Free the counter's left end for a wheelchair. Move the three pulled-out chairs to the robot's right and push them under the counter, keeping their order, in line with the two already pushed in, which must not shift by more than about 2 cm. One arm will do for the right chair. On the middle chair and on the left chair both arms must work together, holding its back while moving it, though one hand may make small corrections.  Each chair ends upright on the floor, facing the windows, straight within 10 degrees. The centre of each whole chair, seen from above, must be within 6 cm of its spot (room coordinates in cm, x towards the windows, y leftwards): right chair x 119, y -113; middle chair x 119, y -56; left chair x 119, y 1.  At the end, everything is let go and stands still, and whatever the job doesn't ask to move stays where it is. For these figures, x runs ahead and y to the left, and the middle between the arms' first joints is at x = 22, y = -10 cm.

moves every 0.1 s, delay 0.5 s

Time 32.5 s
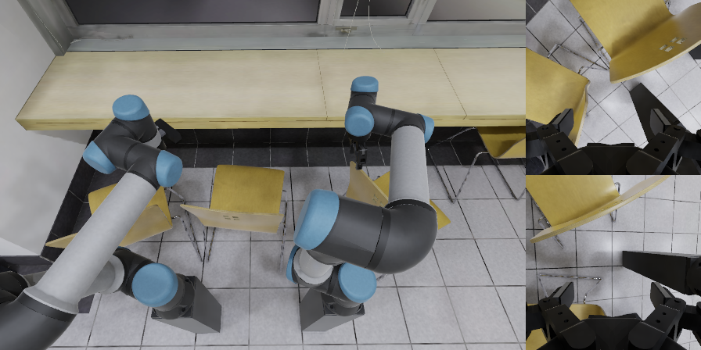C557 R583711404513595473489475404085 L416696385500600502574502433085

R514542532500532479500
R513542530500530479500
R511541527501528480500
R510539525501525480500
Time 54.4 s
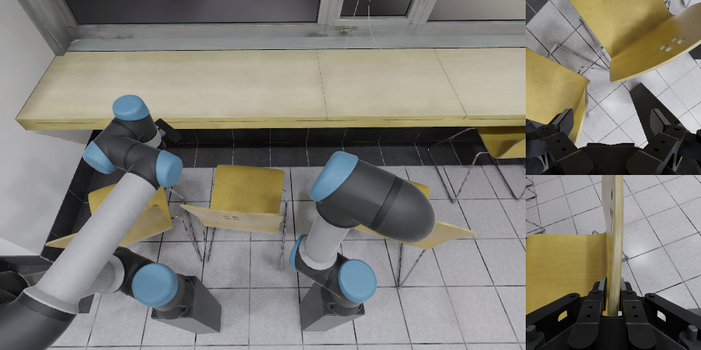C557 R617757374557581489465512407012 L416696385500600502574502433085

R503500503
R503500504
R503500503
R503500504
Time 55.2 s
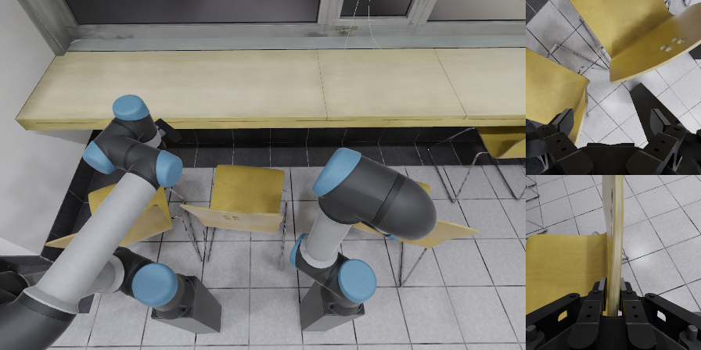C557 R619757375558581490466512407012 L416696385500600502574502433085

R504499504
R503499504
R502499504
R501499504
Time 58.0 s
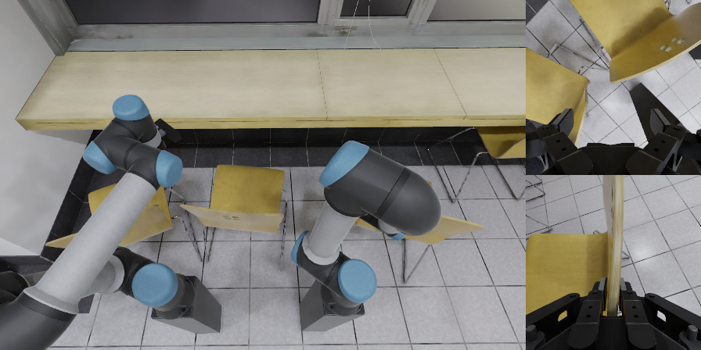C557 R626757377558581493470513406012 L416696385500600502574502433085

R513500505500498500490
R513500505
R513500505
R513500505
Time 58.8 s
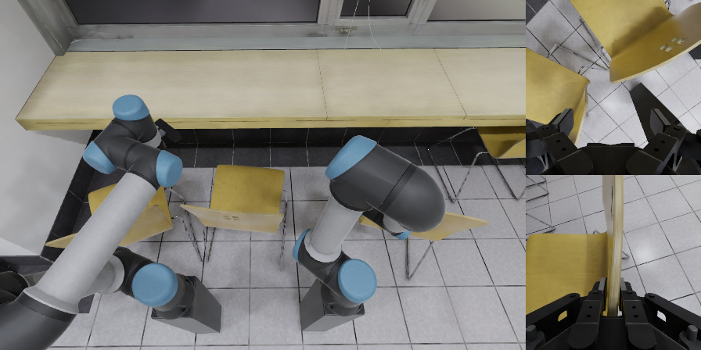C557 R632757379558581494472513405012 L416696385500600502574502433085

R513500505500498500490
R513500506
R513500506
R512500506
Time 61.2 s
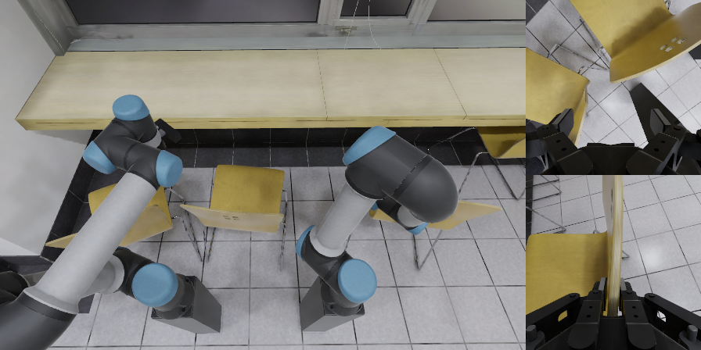C557 R650756387558582499479513403012 L416696385500600502574502433085

R505501503
R504501503
R504501503
R503501502
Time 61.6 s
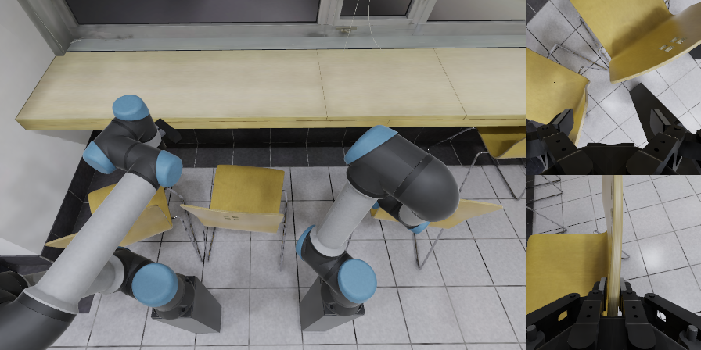C557 R651756388558581499480513403012 L416696385500600502574502433085

R503501502
R503501502
R502501501
R502501501
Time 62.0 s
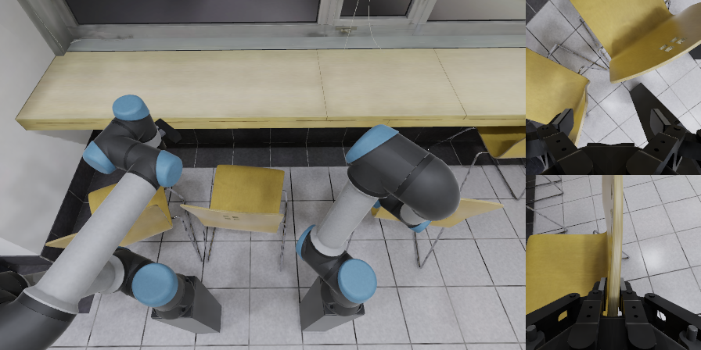C557 R653756389558581499480513403012 L416696385500600502574502433085

R502501501
R502501502
R502501502500499500490
R502501502
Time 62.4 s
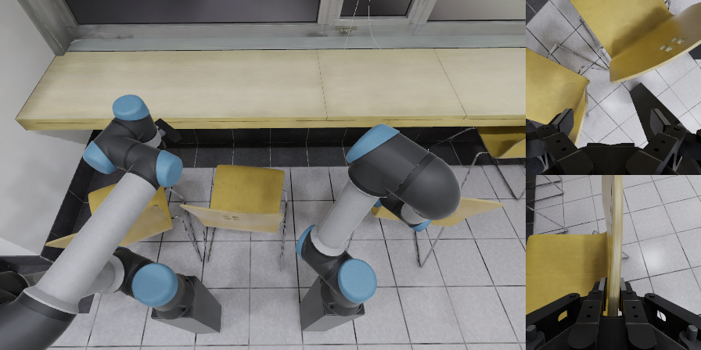C557 R654756390558581499480513403012 L416696385500600502574502433085

R503501502
R502500502
R502500502
hold
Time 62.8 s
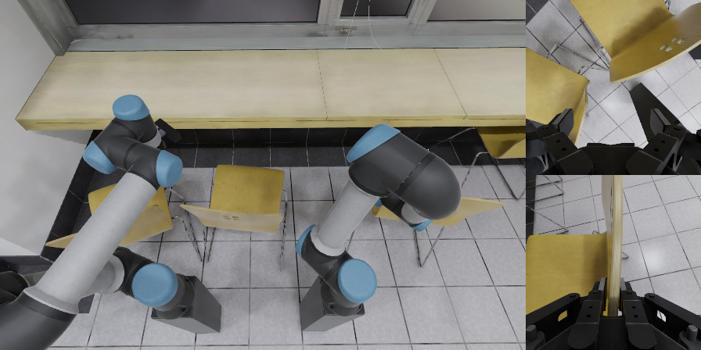C557 R654756390558581499480513403012 L416696385500600502574502433085

hold
hold
hold
hold
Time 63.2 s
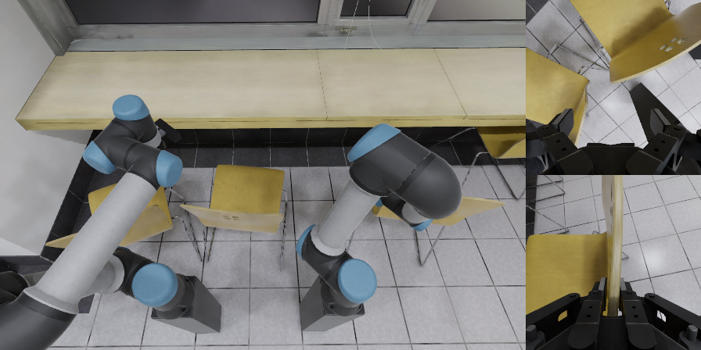C557 R655756391558581499481513403012 L416696385500600502574502433085

R500501500
R501501501
R503501502
R504500504
R506500505
R507500505500499500490
R507500506
R508500507
R509500507
R509500508500499500490
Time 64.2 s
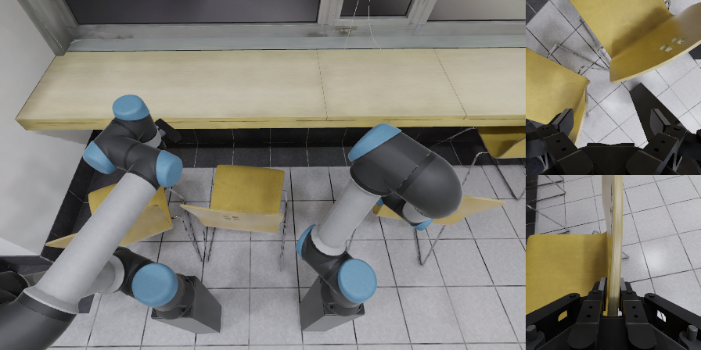C557 R656756392558581500481513403012 L416696385500600502574502433085

R510500508
R510500509
R510501509500499500490
R510501509
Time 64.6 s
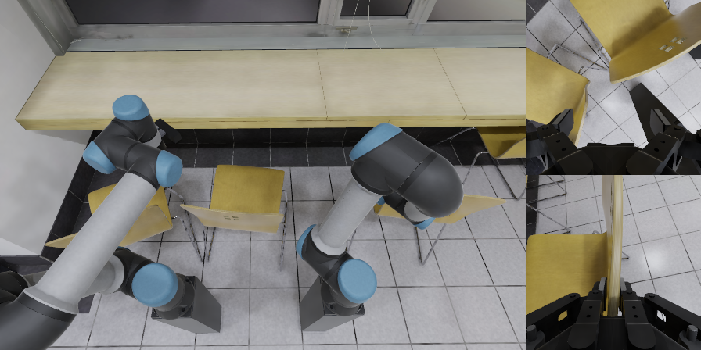C557 R658756393558581500482513403012 L416696385500600502574502433085

R510501509
R510500509500499500490
R510500509
R510500509500498500490
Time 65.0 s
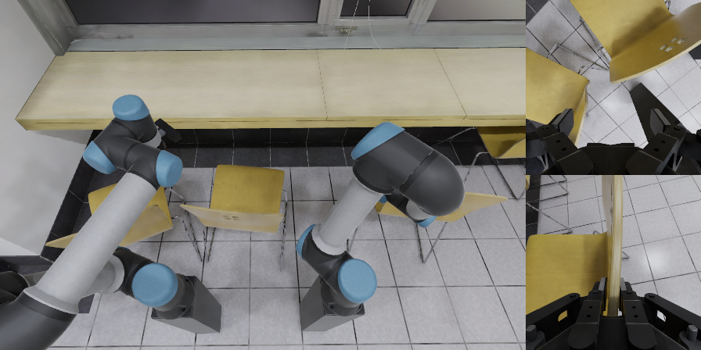C557 R660756395558581501483513402012 L416696385500600502574502433085

R510500509
R510500509
R509501510
R509501510
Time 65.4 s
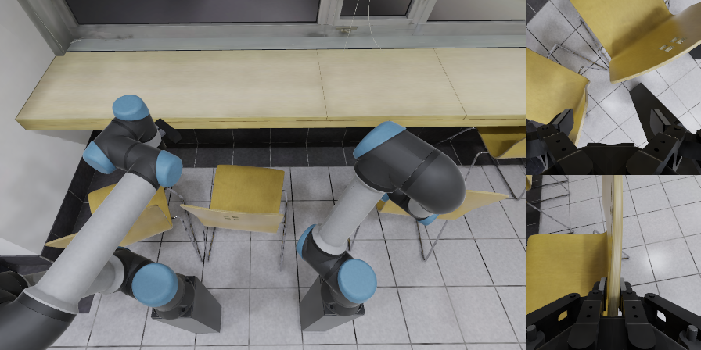C557 R663756397558581501483513402012 L416696385500600502574502433085

R509501510
R509500510
R509500510499499500490
R509500510
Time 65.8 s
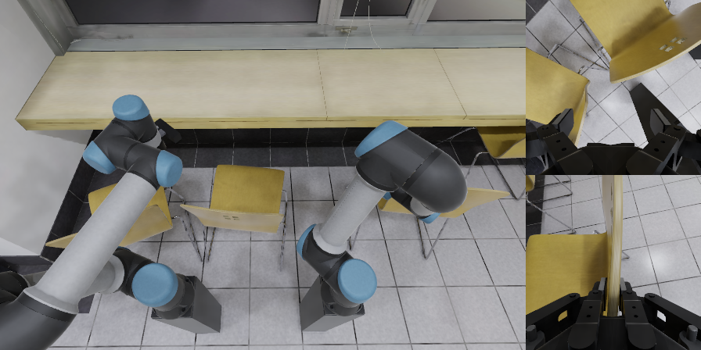C557 R665756399558581502485513402012 L416696385500600502574502433085

R508500511
R508500511
R508500511
R508500511500499500490
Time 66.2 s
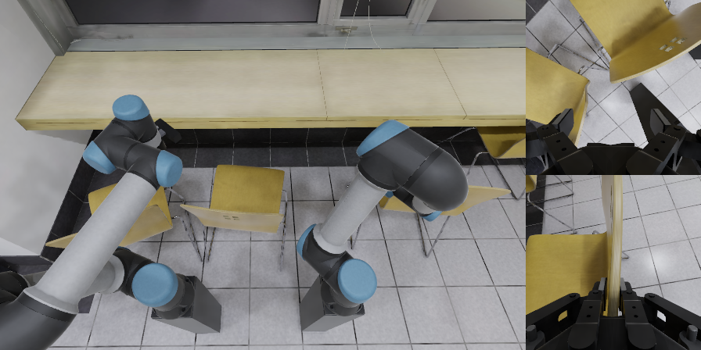C557 R668757402558581502485513402012 L416696385500600502574502433085

R507501511
R507501511
R507501512
R507501512500498500490
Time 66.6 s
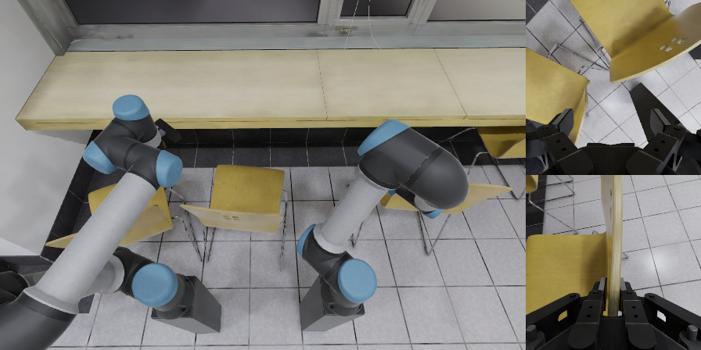C557 R670756404558581502485513402012 L416696385500600502574502433085

R507500512
R507500512
R507500512
R507501512
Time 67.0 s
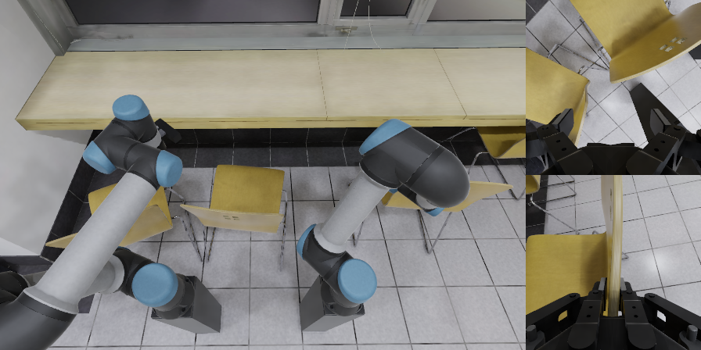C557 R672756406558581502486513402012 L416696385500600502574502433085

R506501512
R506501512
R504500510
R504500509
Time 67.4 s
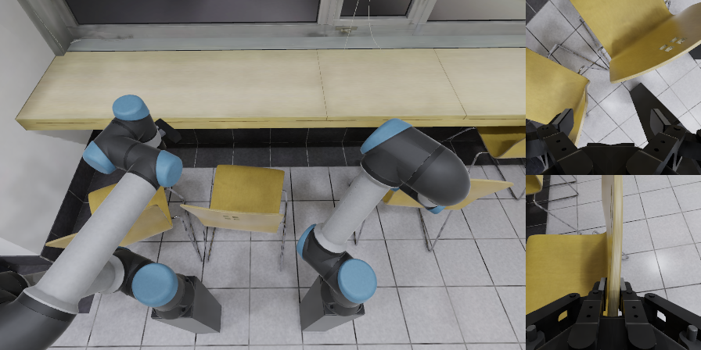C557 R675756409558581503487513402012 L416696385500600502574502433085

R504500509
R503500508
R503500508
R503500508
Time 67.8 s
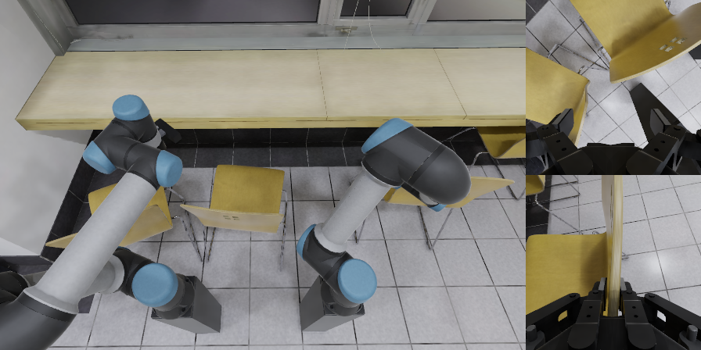C557 R677757411558581503487513402012 L416696385500600502574502433085

R503500508
R502500507
R502500506
R501500506500499500490
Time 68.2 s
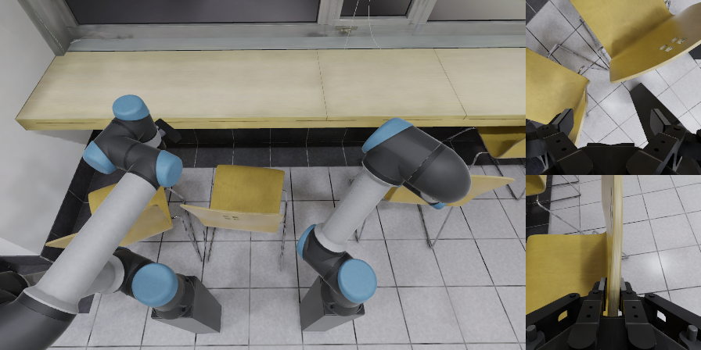C557 R678757413558581503487513402012 L416696385500600502574502433085

R501501505
R501501505
R501501505
R501500505
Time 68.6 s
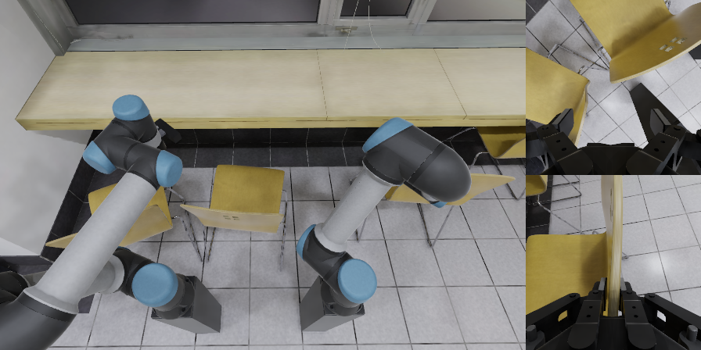C557 R679756414558581503487513402012 L416696385500600502574502433085

R500500504
R500500504
R500500504
R500500505
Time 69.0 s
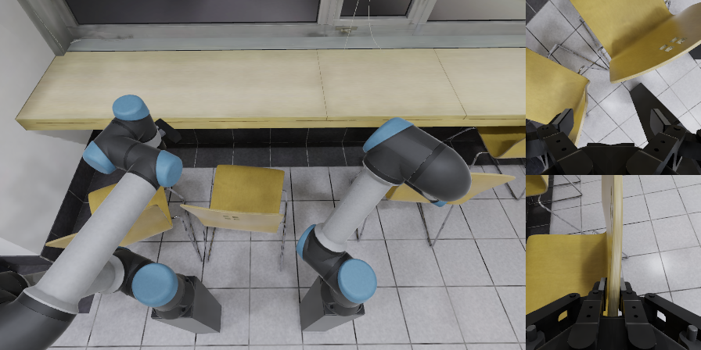C557 R680757415558581503488513402012 L416696385500600502574502433085

R500500505
R500500505
R500501505
R500501505
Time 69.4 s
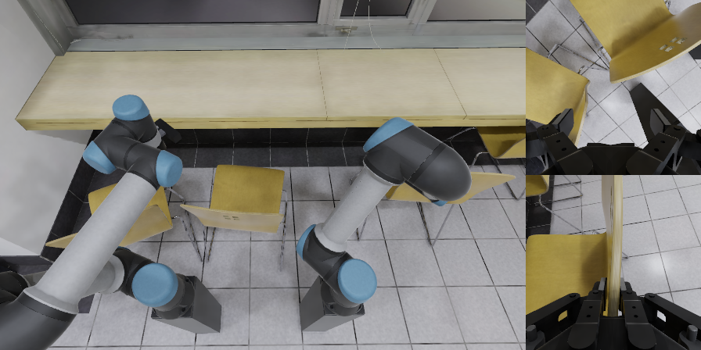C557 R680756416558581503488513402012 L416696385500600502574502433085

R500501504
R499500503
R499500502
R498500501
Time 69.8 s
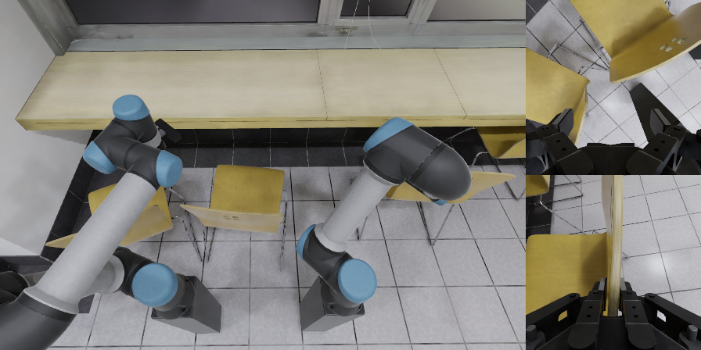C557 R681756417558581503488513402012 L416696385500600502574502433085

R498500501
R498500501
hold
hold
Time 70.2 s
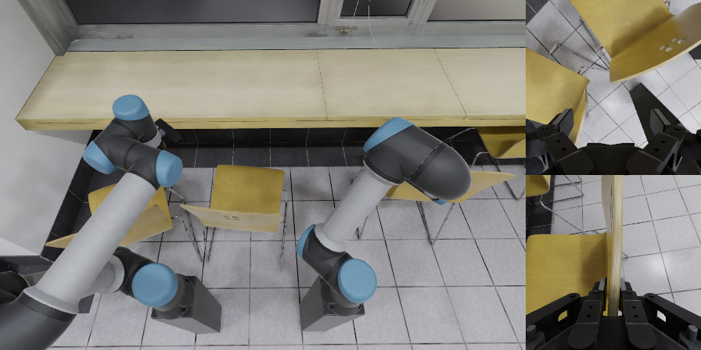C557 R681757418558581504488513402012 L416696385500600502574502433085

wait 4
R501500501
R502500502
R503500503
R504500505
R505500506
R506500507
R506500509
R507500510500499501490
R507500511
R507501511
R508501512
